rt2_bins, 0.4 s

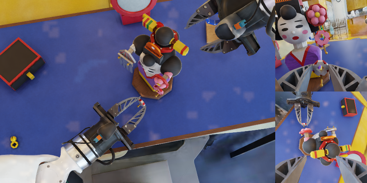R 362 -141 520, 16 50 -85, 78 47 42, 46. L 305 -7 291, 54 -84 -5, -83 -53 -20, 23. Camera 78 31 1036, 34 -5 -94, -15 -99 0

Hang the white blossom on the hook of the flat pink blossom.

0 128 128 128 128 128 128 110 128 119 129 114 140 141 255
